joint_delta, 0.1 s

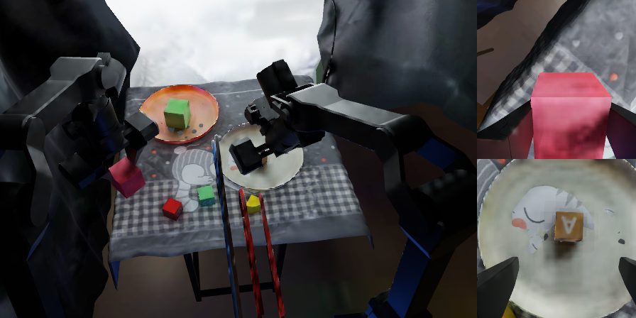R joints 20 100 70 -34 -1 -4, 386 -105 79, 40 17 -90, 41 -91 1, 76. L joints -8 111 91 -69 0 -50, 363 196 84, 1 0 -100, 67 -74 1, 43. Camera -128 -1 710, 62 -5 -78, -9 -100 -1

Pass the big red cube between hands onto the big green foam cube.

R500500500500500500499 L496486544440500518490
